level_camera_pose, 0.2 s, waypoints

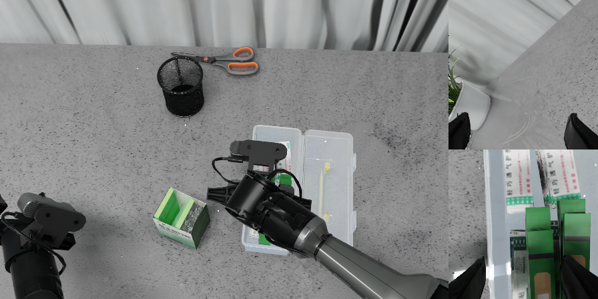R 45 799 304, 9 92 38, 99 -4 -14, 57. L -334 670 263, -40 23 89, 57 82 5, 74. Camera 859, -2 89 45, 100 2 0
R511700326509592538599496486057 L416668316460523589557582505074

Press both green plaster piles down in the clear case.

R511698326510592538599496486056 L416667316460523589557582504074
